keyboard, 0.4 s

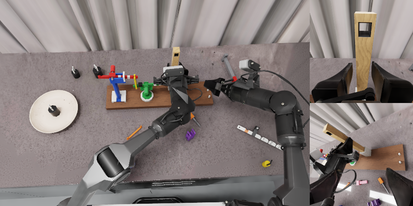R 204 623 378, -56 57 60, 78 61 15, 90. L 71 676 491, -4 26 96, 100 -1 5, 35. Camera 852, 0 89 45, 100 0 0

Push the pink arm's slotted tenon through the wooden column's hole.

L> d2 r10 s34 k1 z2
